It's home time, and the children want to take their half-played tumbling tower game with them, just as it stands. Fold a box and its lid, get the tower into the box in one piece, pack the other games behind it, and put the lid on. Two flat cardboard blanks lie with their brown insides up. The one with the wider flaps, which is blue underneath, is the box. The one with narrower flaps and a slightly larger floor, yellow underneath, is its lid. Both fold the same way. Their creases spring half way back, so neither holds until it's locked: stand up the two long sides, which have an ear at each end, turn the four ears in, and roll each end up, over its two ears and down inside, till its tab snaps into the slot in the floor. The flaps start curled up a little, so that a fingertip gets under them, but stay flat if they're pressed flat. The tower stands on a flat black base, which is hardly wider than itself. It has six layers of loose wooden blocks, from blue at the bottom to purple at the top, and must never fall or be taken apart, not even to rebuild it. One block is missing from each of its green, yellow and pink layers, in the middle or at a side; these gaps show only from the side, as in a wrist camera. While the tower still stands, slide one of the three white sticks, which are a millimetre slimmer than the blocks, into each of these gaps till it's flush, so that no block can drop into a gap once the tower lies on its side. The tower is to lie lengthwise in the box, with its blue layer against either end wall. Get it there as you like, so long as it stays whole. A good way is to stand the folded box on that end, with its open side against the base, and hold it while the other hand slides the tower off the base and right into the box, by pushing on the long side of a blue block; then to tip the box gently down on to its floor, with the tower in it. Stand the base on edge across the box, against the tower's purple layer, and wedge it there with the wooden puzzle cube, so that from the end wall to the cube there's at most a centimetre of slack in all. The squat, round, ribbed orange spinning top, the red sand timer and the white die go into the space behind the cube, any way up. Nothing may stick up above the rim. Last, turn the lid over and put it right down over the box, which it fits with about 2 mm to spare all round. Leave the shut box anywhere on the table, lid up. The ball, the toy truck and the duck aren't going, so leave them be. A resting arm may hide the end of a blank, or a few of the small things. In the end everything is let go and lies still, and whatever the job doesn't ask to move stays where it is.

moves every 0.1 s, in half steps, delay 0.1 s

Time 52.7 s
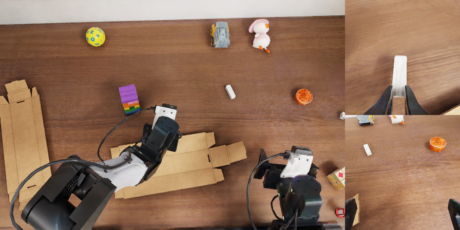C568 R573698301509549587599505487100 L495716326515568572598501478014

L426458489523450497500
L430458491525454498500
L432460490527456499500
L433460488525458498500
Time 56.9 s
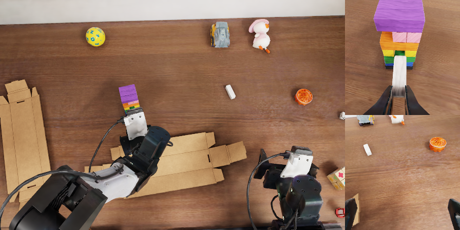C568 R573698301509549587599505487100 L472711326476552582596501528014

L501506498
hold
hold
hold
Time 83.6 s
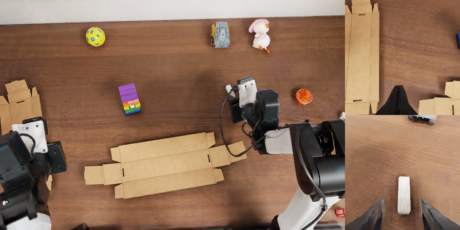C568 R548720355471556578594500535040 L424679299483576563597502523000

R505518502
R505518502
R506520501
R507520499
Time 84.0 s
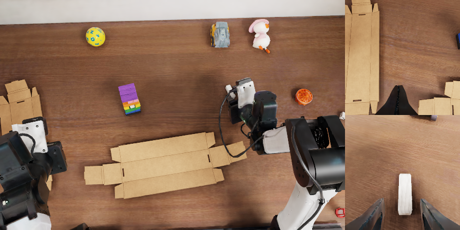C568 R548723355471555578594500535040 L424679299483576563597502523000

R507514499
R507510499
R507506499
R507506499
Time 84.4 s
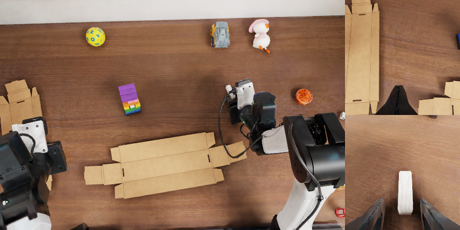C568 R548724356471555578594500535040 L424679299483576563597502523000

R507506499
R507506499
R505506498
R505506498
R505506498
R505506498
R505504498
R503504497
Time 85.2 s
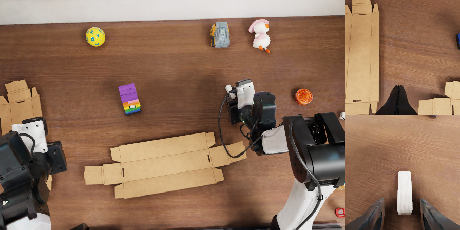C568 R548724356472555578594500534040 L424679299483575563597502523000

R503504497
R503504497
R503504497
R503504497
R503504497
R503504497
R503504497
R503504497
R503504497
R503504497
R503504497500500500495
R502504496500500500495
R502504496499500502492
R500504496499500502492
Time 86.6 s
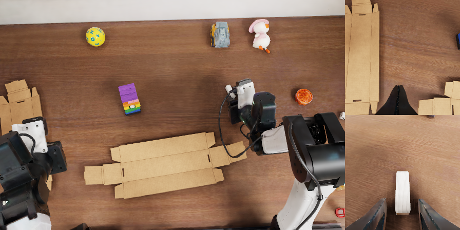C568 R548724356473555579594500533035 L424679299483575563597502523000

R498504495499498502492
R498504495499498502492
R498504495499498502492
R495504496497498501492
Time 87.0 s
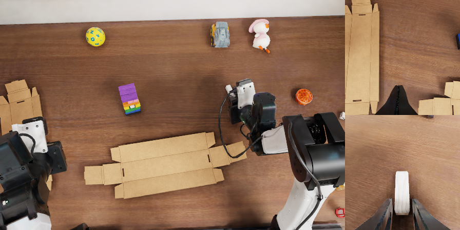C568 R549724356473555579594500533022 L424679299483575563597502523000

R495504496497498501492
R497502497497498501492
R501502498497500501494
R499502497498500499494
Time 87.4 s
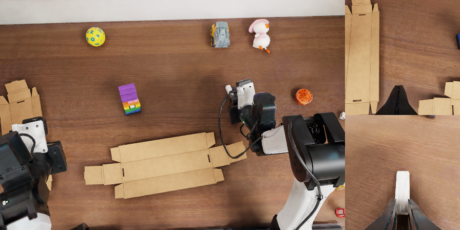C568 R548724356472555579594500533014 L424679299483575563597502523000

R498500499500500500495
R499502497500500500495
R501502498498500499506
hold
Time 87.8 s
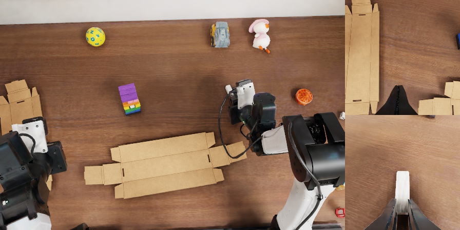C568 R548724356472555579594500533014 L424679299483575563597502523000

hold
hold
R500476500
R500452500
R495408511
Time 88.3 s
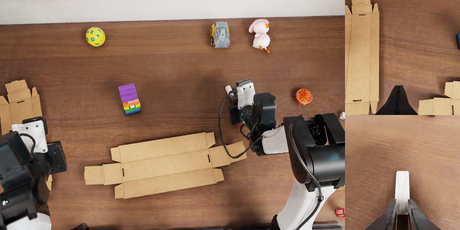C568 R548724355472557577594501533014 L424679299483575563597502523000

R490368528508500501500
R480330541516502503500
R476338555528500506500
R476370553532500508500
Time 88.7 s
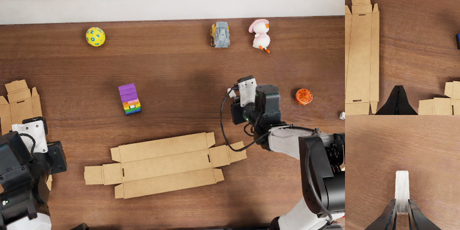C568 R548712352474565572594502533014 L424679299483575563597502523000

R474372539522500505500
R437370523511502505500
R439360534523502508500
R420352537526506510500
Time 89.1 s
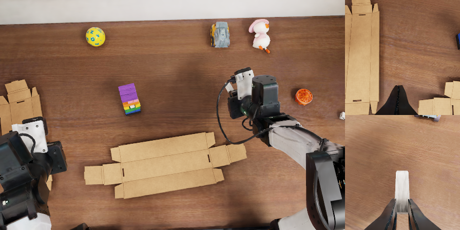C568 R543707352474568568594503534014 L424679299483575563597502523000

R423386521516510507500
R408396514514510508500
R410398515517512510500
R437404523519512511500
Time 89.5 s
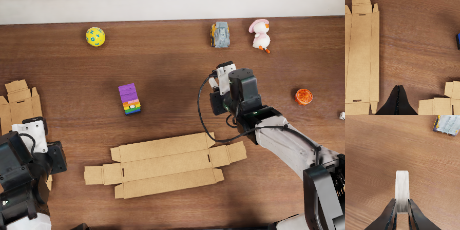C568 R530700350475570567594502534014 L424679299483575563597502523000

R437412518519512511500
R430420510517512510500
R410426501516510509500
R432432511515510511500
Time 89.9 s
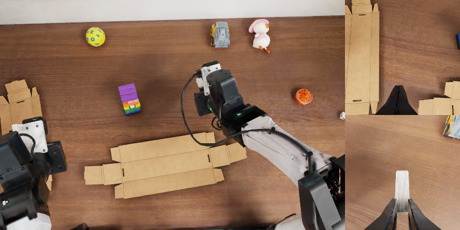C568 R520696347477570567595501531014 L424679299483575563597502523000

R437440509515512511500
R431444502515512511500
R410444491515508511500
R428442499515508511500
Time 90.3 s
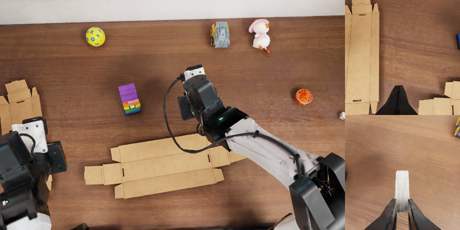C568 R509696344479570568595500530014 L424679299483575563597502523000

R432442496517510512500
R427442492517512512500
R412444481517510512500
R433444494516510514500
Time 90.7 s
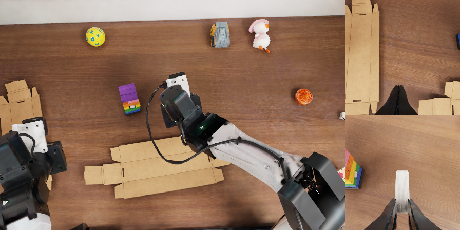C568 R499695338480570569596498529014 L424679299483575563597502523000

R436444491518510514500
R433446483518510514500
R415448469519508515500
R432448481517508516500
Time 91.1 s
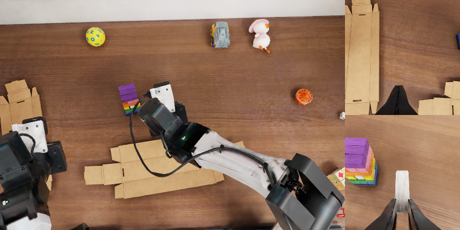C568 R490695332482568571596497528014 L424679299483575563597502523000

R436452481517510516500
R434454477518510519500
R420458462518508519500
R436456476516508518500
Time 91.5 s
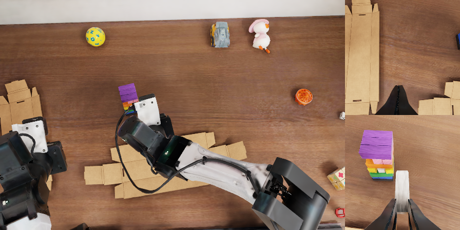C568 R481697325482566573596495527014 L424679299483575563597502523000

R444472484517508521500
R451490487517508521500
R450508480514506517500
R466506483510506513500
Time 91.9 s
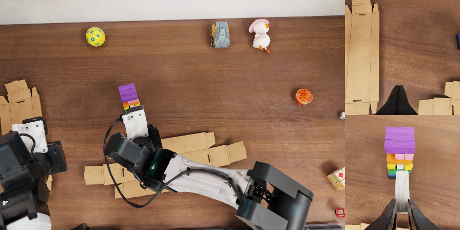C568 R474699321480561577596498526014 L424679299483575563597502523000

R481508498509506510500
R486504511510506513500
R487508514508506512500
R490510513505504509500
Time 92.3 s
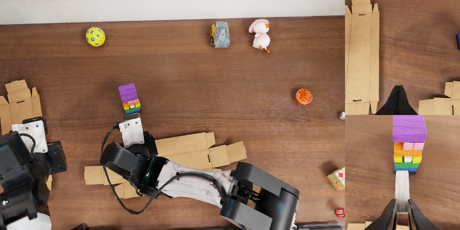C568 R471705319480560578597499526014 L424679299483575563597502523000

R490500513507504510500
R487486518506504511500
R486478522507504510500
R484474526507502510500
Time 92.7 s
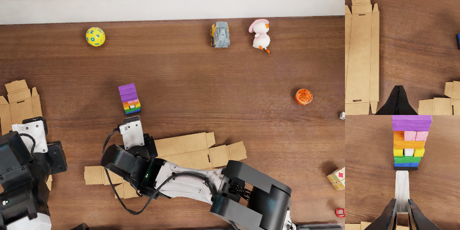C568 R471709319481560578597498525014 L424679299483575563597502523000

R482470531506502511500
R479464537508502512500
R475460532507502514500
R471458526506500516500
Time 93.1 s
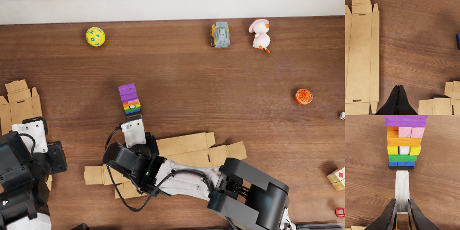C568 R473711321483561578597496524014 L424679299483575563597502523000

R468454523508500517500
R469456521506500516500
R469456521506500516500
R469456521508500517500
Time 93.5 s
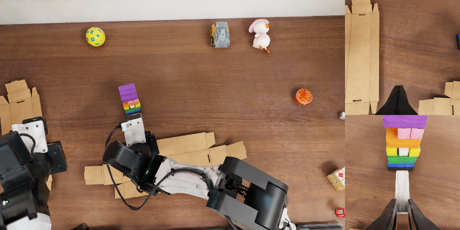C568 R472710322483560578597496524014 L424679299483575563597502523000

R477464516505500513500
R488478508503500508500
R494486504
R496490500
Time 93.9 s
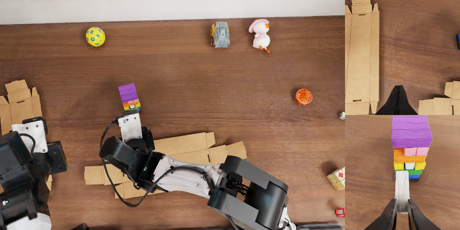C568 R469707324480557579597501524014 L424679299483575563597502523000

R497492501
R497492501
R497492501
R500494500
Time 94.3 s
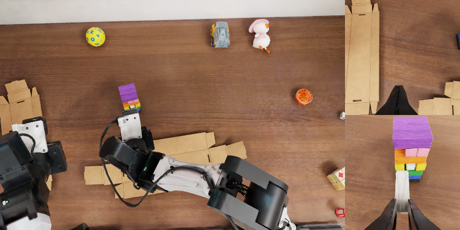C568 R469706324480557580597502524014 L424679299483575563597502523000

R498494499
R500494500
R500496500
R500496500
R500496500
R500496500
R500496500
R500496500
R500496500
hold
R500496500
R500496500
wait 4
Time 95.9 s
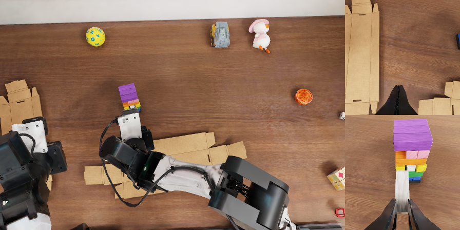C568 R469706324479557580597502524014 L424679299483575563597502523000

hold
R498498504501498498500
R496496509
R496496509
R494496515503496499500
R494500515
R494502513
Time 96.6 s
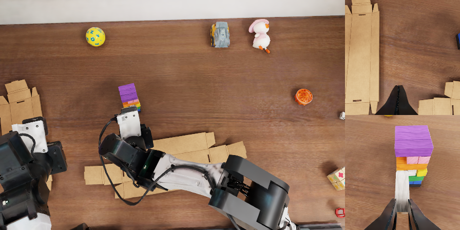C568 R468704326478555580597502525014 L424679299483575563597502523000

R495506506
R497510503
R497514501
R497514501
